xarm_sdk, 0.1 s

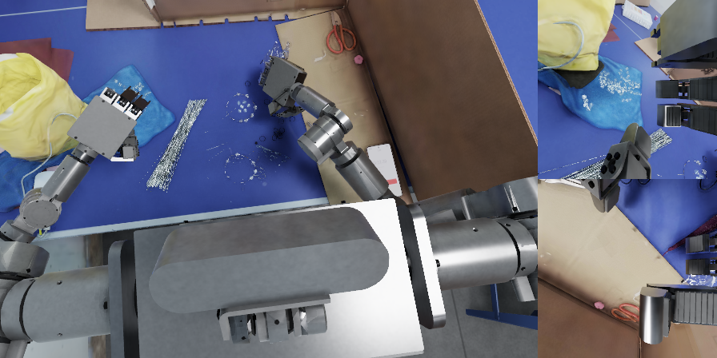R 467 -124 54, 6 -53 -85, -97 -21 7, 104, tips -61 -37 151, -93 -155 147, -69 -176 144, -5 -90 64. L 381 310 169, 21 13 -97, 95 -25 17, 21, tips -57 92 119, -57 117 115, -34 140 123, -11 105 32. Camera 65 -2 910, 17 -2 -99, -12 -99 0
right.set_servo_cartesian([466.8, -124.2, 54.3, 175.5, -31.8, -75.4])
right.set_gripper_position(716)
right.move_thumb(-60.5, -36.6, 150.6)
right.move_index(-92.9, -155.3, 147.2)
right.move_middle(-69.0, -175.8, 144.2)
right.move_ring(-5.4, -90.1, 64.5)
left.set_servo_cartesian([381.4, 309.5, 168.5, 169.8, -10.3, 76.9])
left.set_gripper_position(142)
left.move_thumb(-57.1, 91.9, 118.9)
left.move_index(-57.3, 116.6, 114.6)
left.move_middle(-33.5, 140.1, 122.7)
left.move_ring(-11.4, 105.2, 31.7)

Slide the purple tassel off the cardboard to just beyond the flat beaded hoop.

right.set_servo_cartesian([466.4, -127.1, 54.9, 176.0, -31.9, -74.1])
right.set_gripper_position(719)
right.move_thumb(-59.7, -37.3, 150.2)
right.move_index(-92.8, -155.1, 147.2)
right.move_middle(-68.5, -175.0, 144.2)
right.move_ring(-5.5, -89.9, 63.8)
left.set_servo_cartesian([381.2, 309.4, 168.4, 169.9, -10.3, 76.9])
left.set_gripper_position(153)
left.move_thumb(-57.0, 92.3, 118.3)
left.move_index(-57.3, 116.5, 114.5)
left.move_middle(-33.4, 139.8, 122.7)
left.move_ring(-11.3, 105.1, 32.3)
